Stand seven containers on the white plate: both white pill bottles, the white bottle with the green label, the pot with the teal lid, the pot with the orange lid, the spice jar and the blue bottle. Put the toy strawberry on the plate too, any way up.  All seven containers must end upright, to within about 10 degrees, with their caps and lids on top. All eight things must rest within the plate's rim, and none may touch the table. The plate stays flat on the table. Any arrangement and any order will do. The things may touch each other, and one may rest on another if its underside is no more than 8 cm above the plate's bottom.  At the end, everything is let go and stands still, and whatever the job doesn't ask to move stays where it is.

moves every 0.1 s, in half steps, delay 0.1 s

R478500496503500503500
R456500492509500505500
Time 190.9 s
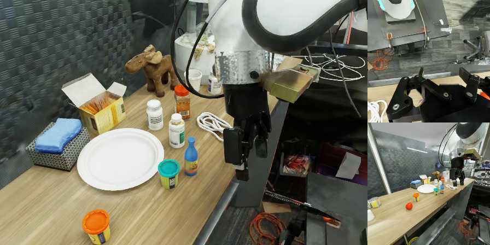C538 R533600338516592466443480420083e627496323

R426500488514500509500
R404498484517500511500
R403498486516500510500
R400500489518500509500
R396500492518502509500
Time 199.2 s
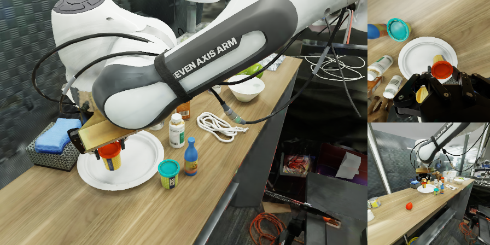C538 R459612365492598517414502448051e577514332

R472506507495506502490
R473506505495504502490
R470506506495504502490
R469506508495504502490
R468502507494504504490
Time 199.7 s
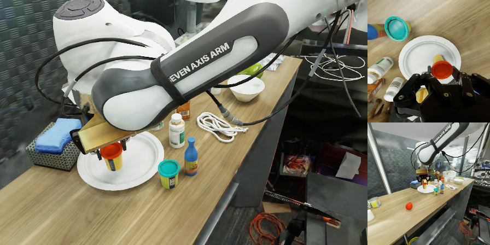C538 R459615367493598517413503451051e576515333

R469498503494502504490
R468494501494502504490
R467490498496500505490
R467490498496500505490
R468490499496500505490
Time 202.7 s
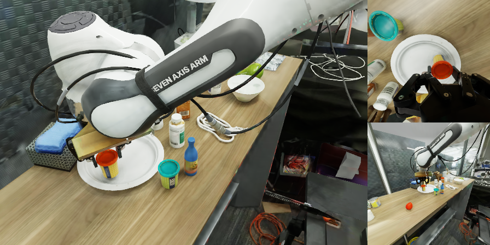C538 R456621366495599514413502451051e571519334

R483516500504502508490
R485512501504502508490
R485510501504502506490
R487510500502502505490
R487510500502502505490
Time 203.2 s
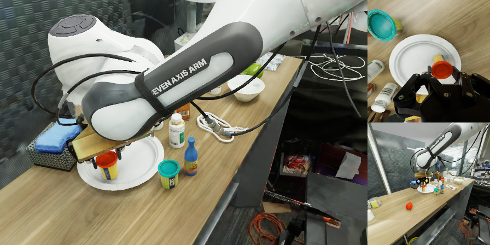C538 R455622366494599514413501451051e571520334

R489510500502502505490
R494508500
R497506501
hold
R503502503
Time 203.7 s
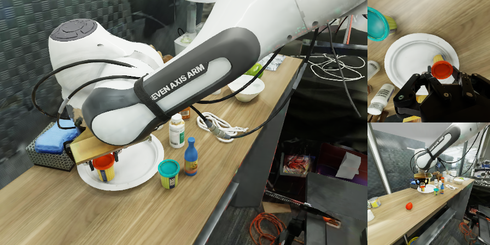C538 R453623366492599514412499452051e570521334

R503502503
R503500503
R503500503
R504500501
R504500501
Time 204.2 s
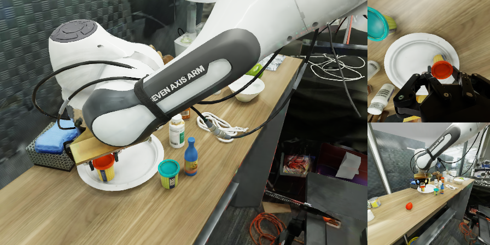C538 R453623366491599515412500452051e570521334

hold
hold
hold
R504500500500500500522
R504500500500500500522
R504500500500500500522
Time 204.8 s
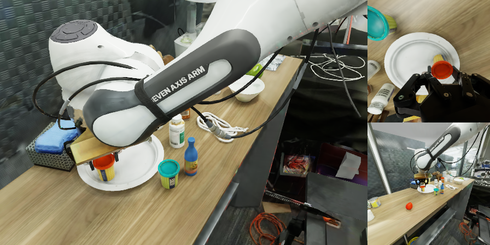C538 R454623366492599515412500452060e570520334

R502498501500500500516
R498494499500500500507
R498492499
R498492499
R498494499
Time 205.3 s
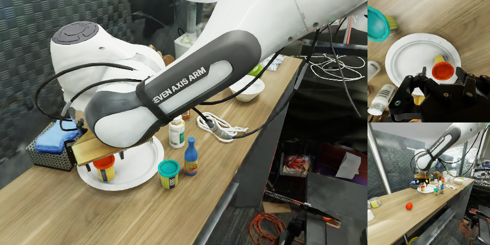C538 R454623366492598515412500452072e570520334

hold
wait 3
R500478500
R500454500
R523424496501512498500
R546404491501522498500
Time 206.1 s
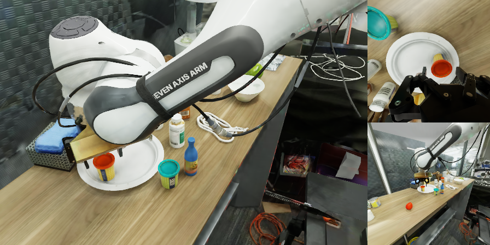C538 R454619366491598516412499453072e572518333

R573418486499536497500
R595440484499542497500
R586472487499534497500
R593492485499536497500
R599502485499540497500
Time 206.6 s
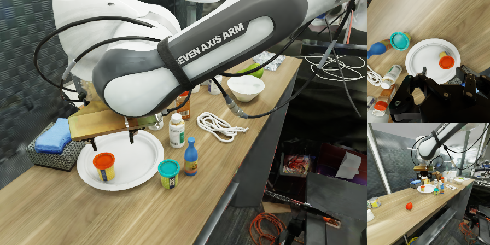C538 R464607364494598517404499473072e581511331

R581504487499532497500
R587502485499536497500
R589500484500538500500
R575500487500532500500
R576502485500530500500
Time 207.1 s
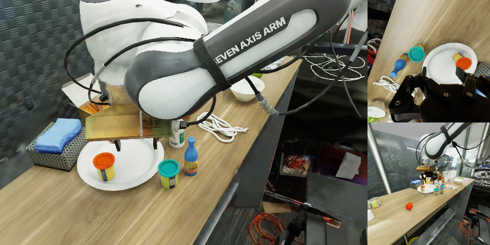C538 R478608362499598518400500497072e589505329

R569502487500528500500
R564504487500528500500
R557504489500524500500
R541502492500516500500
R530506494500510500500
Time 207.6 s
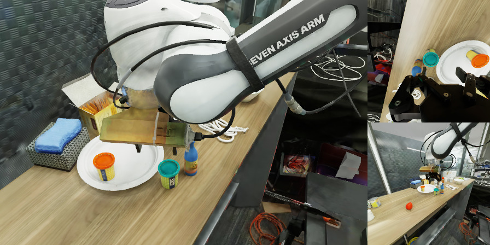C538 R488609361503598517401500513072e596502328

R521512495500508500500
R517516495
R514518497499504502500
R511518498499504502500
R510516497500504504500
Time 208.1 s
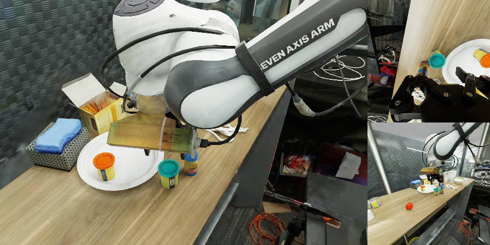C538 R492612360505598517402502517072e597502328

R505514498
R503508497
R501504498
hold
hold
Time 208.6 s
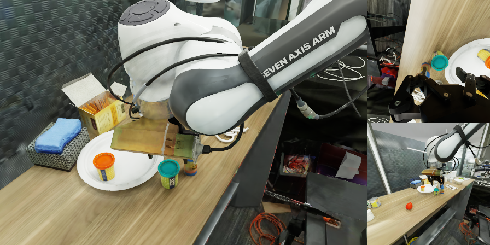C538 R493614360505598517402501519072e597502328

hold
hold
hold
hold
hold
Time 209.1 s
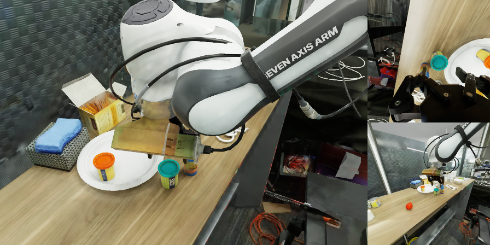C538 R492613360503598517402500519072e598501328

hold
hold
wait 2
R500524500
R498548499
R498556499
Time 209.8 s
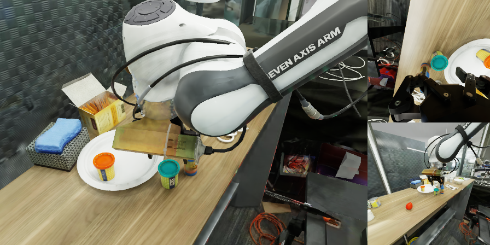C538 R493615360502598517402499519072e598502328

R497556501
R495546502
R492534504
R492524504
R492518504
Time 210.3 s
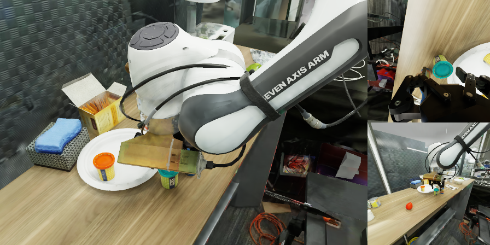C538 R493622359503598517402499518072e596502328

R492512504501502498460
R492510504501502498460
R492508504501502498460
R493508502501500498460
R493508502501500498460
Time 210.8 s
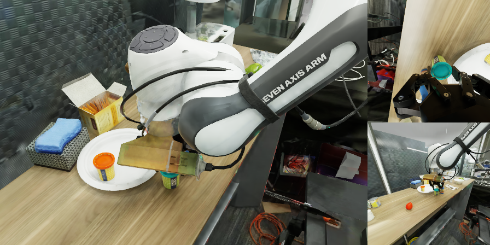C538 R493622359503598517402499519050e595503328

R493508502499500497460
R493508502499500497460
R495508502499500497460
R497508501
R500508500
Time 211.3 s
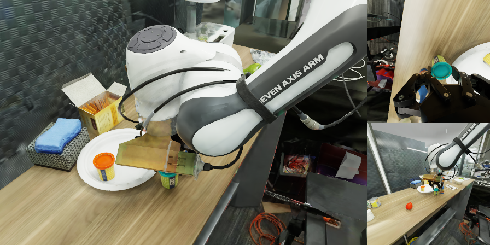C538 R492622360502598518402499519050e594503328

R504508500
R504508500
R507486498
R507464498
R499426502499496497490
R490388505498492499490
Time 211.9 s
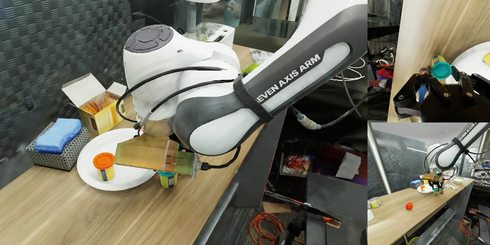C538 R492621360503598518402500519050e594503328

R465378515498476499490
R445382522498462499490
R432410528496452499490
R424438534494448498490
R418464538494448498490
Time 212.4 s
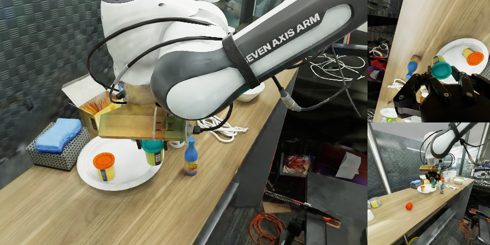C538 R481605365499598520400499499050e592504329

R411476540495446496490
R407480538495446496490
R404476535494446498490
R404474535494446498490
R408472534494448498490
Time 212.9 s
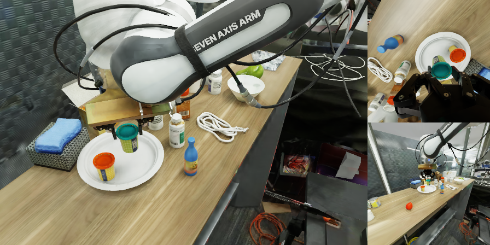C538 R465605373494598519405501467050e582510332

R432472524494460498490
R437474520494464500490
R445474516494466500490
R450472515494468500490
R454472515496472500490
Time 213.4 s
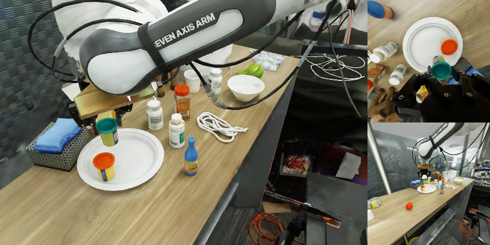C538 R454605378491598517415502447050e574517335

R467472509496480500490
R477480504494486500490
R485484501494488500490
R487486500493490502490
R489488500493490502490
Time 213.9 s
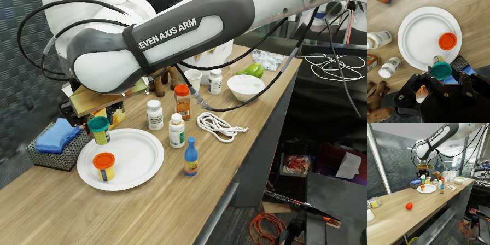C538 R450607380491598517419502441050e570521337

R489488500495490502490
R487488500495490502490
R487482500495490502490
R487478500494492504490
R489472500494494504490
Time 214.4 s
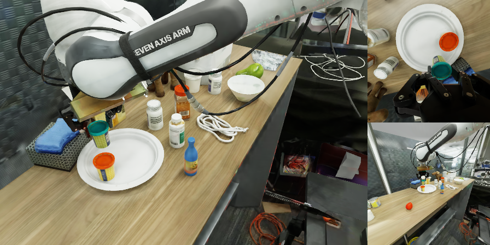C538 R449609380492598516421503439050e568523338

R492470499494494504490
R494470498494494504490
R495470496494494504490
R499474497497496503490
R503480499
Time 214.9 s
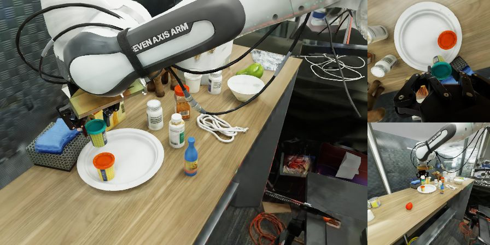C538 R447607380489598514422501437050e568523338

R506486496
R508492495
R508498495
R507500498
R506502500
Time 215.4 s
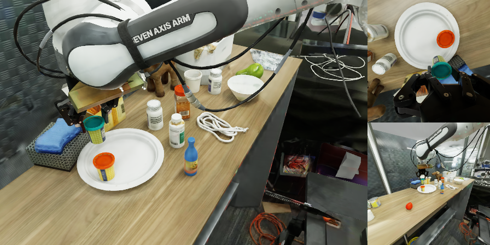C538 R447605380489598514422500437050e569523338

R504504500
R504504500
R504502500
hold
hold
hold
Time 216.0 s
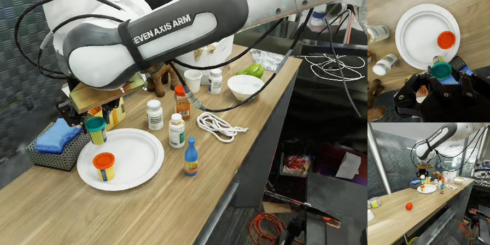C538 R448606380490599513422500437050e569522338

hold
hold
hold
hold
R497520503
R495538502
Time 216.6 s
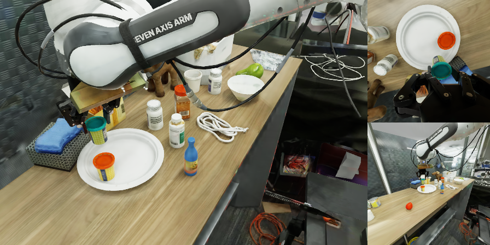C538 R449606379490599513422501437050e569522338

R490552498
R484558496
R480550497
R478546496
R476538495
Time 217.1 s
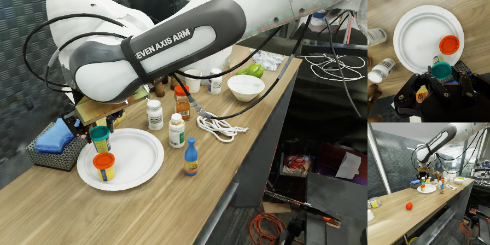C538 R449614378491599513423501436050e568523338

R476534495
R476532495
R477528498502504505490
R479526499502504505490
R480526501
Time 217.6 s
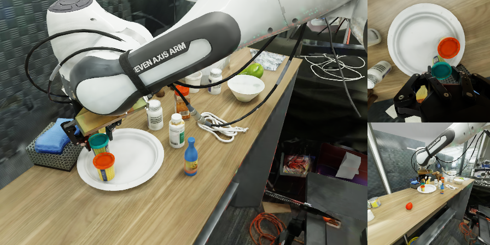C538 R448618377491599513423501436050e567525338

R482528502
R482526502
R482520502
R482514504
R482510504
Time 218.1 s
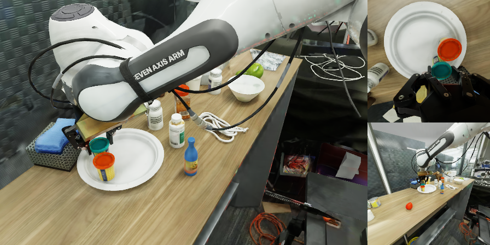C538 R448621377490599512423501436050e566526338

R482510504
R482510504
R484508503
R488506504
R492502505
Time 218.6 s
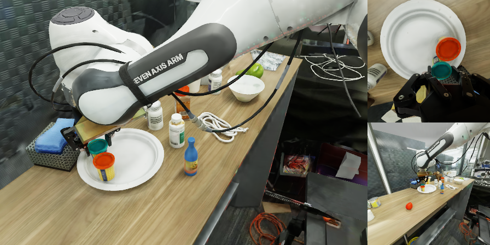C538 R447622377489599513422500437050e566526338

R493498506
R496498505
R497498503
hold
hold
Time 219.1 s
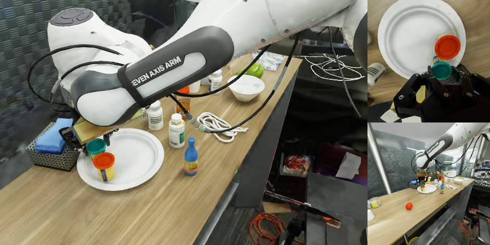C538 R446622377488598514422500437050e565527338

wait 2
R504500500
R504500500
R504500500
R504500500
R504500500
R504500500499500497516
R504500500499500497517
R504500500499500497516
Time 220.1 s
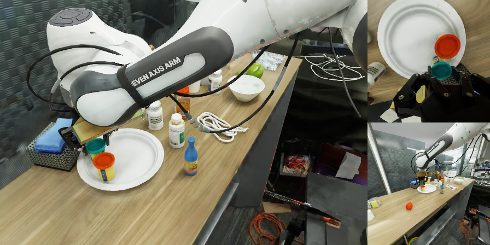C538 R446622377489598514422500437055e565527338

R503500499498500499511
hold
hold
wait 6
R501474498
R500450496
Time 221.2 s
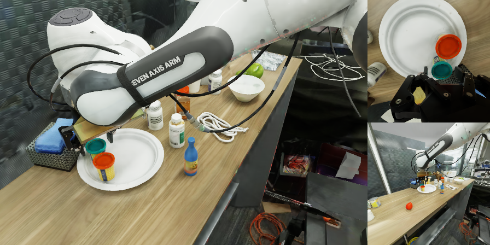C538 R446621378489598514422500437066e566526338

R509412505
R520384514
R540398532499496502500
R557424547499494502500
R570456558499492502500
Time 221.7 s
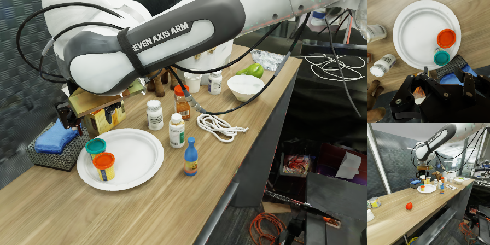C538 R448604383488598515422500438066e570522339

R560484539500492500500
R565498539500492500500
R564504541501492503500
R571506552502492505500
R556504540502492507500
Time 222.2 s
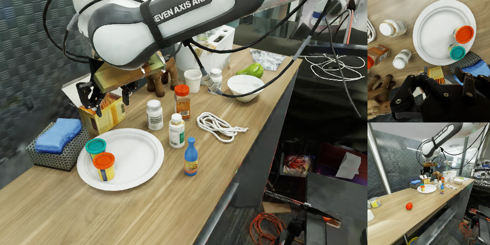C538 R459602393490598515423502436066e576517341

R561502544502492507500
R563500544502492507500
R570500553502492507500
R556500540502492507500
R559500543502492507500
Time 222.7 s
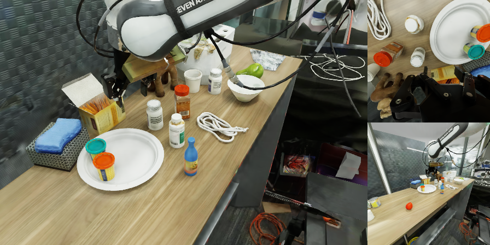C538 R469602404489598516424502435066e582513343

R560502546503492510500
R567502555503492510500
R555502542504492508500
R559500543504492508500
R558500545504492508500
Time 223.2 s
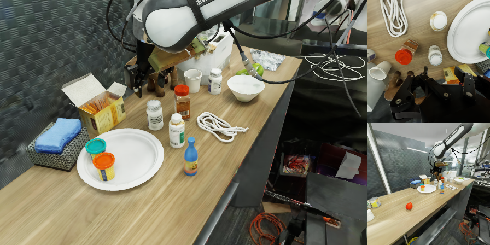C538 R479602414487598517425501433066e588510344

R566500552504492508500
R553500541502492507500
R556500544504492508500
R557500547503492510500
R565500556505492510500
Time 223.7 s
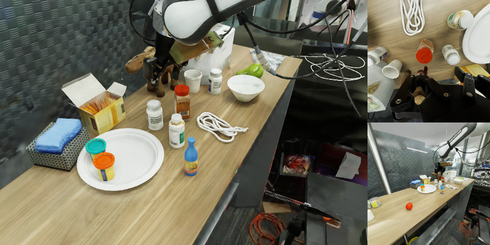C538 R489602424486598517427501432066e592508346

R552500543504492508500
R556500544504492508500
R556500546504492508500
R563500555505492508500
R552500543505494508500
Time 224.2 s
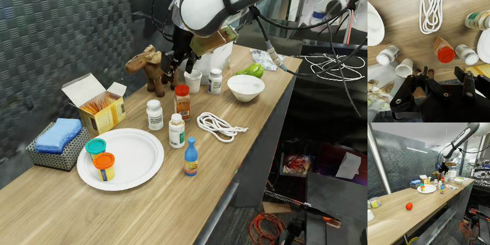C538 R499602434484597517429500430066e596507347

R556500546506494507500
R557498547506492507500
R563498555505492508500
R550498544505494508500
R553500547505494508500
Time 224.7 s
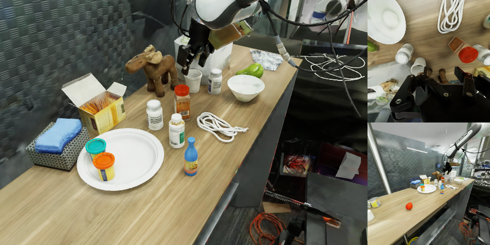C538 R510602445482597517430500428066e599506349

R556500550506492507500
R562500557508492507500
R551500547506494507500
R549502546506494507500
R542504541506494507500
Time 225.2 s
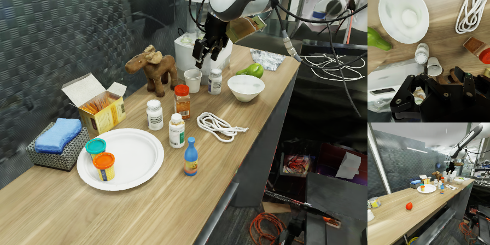C538 R520602454480596517432499427066e601506352

R540506541508494507500
R537506539509494505500
R532508535507496505500
R523516525507496505500
R514522520507496505500
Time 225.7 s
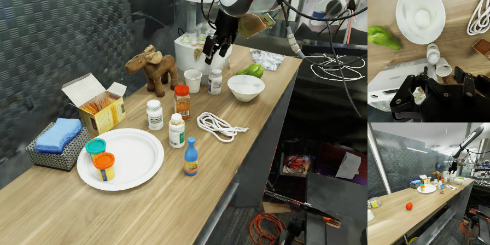C538 R526602460479596518433499426066e603506353

R509526516507498505500
R507528515507498505500
R507526515505498504500
R509524516506498502500
R507520515508498503500
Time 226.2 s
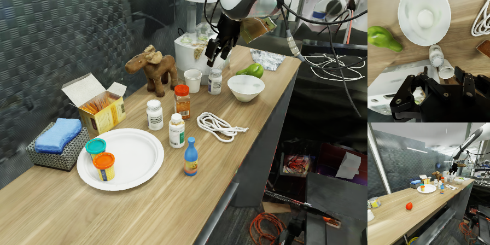C538 R527606461478596517433499425066e602507354

R505514515508498503500
R504510512507498505500
R505508510507498505500
R505506510507498505500
R505506508508498503500
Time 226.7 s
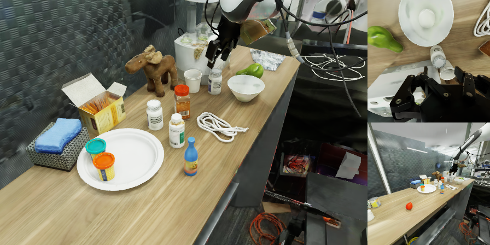C538 R528607462478596518434499425066e602507355

R504506506
R503504503
hold
hold
R499496497
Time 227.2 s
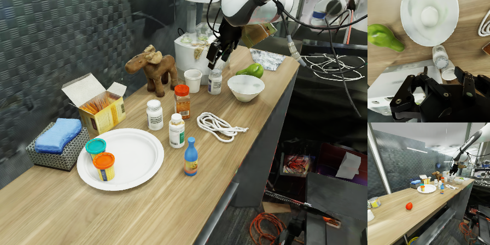C538 R528608463477595521434500425066e602507355

R499496497
R499496497
R499496497
R499496497
R499498497
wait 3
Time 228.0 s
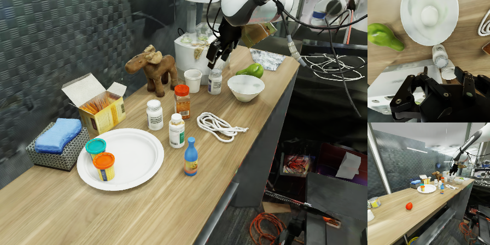C538 R528608463477595521434500425066e602507355

hold
R498518495
R495538492
R495546492
R494548498
R494542504
R495534509
R493524508
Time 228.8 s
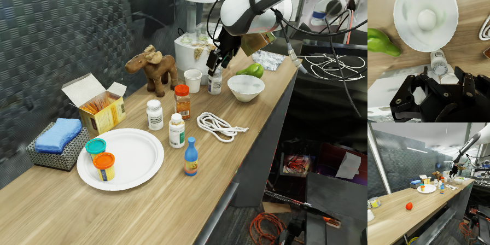C538 R528614461477595520434500425066e601508355

R493518508
R493514508500498500460
R493512508500498500460
R493510508500498500460
R493510508500498500460
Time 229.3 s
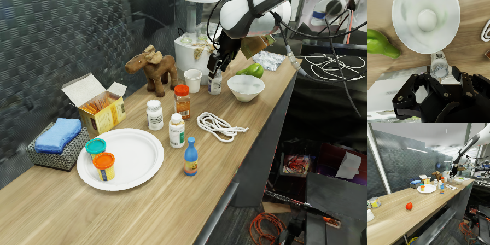C538 R528615461477595520434500425046e600508356

R493510508500500500460
R493510508500500500461
R493510508500500500461
R493510508500500500461
R495510507
